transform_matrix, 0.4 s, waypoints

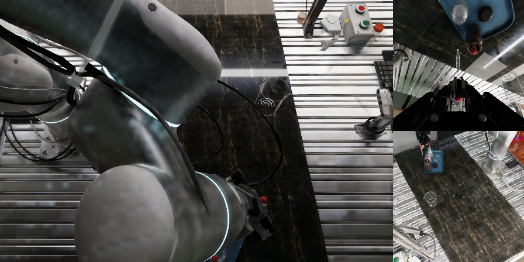R 498 -266 232, 44 16 -89, -52 85 -10, 7. Camera 374 -344 837, -1 37 -93, 100 0 -1
matrix: -0.736 -0.517 0.437 0.498 -0.503 0.850 0.158 -0.266 -0.453 -0.104 -0.885 0.232; gripper: 0.007

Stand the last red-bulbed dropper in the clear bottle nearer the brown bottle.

matrix: -0.825 -0.285 0.489 0.452 -0.251 0.959 0.135 -0.308 -0.507 -0.011 -0.862 0.215; gripper: 0.000
